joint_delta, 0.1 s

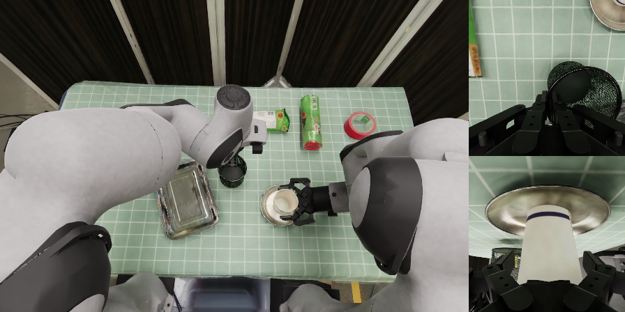R joints 17 21 -31 -153 72 106 -39, 305 -155 62, -6 87 -49, -100 -7 0, 85. L joints -11 10 -17 -138 6 147 9, 435 12 120, 0 0 -100, -100 -6 0, 5. Camera 138 -2 876, 36 1 -93, 6 -100 1

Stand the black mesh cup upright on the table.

R499493497497498500503500 L497523504509515514486495
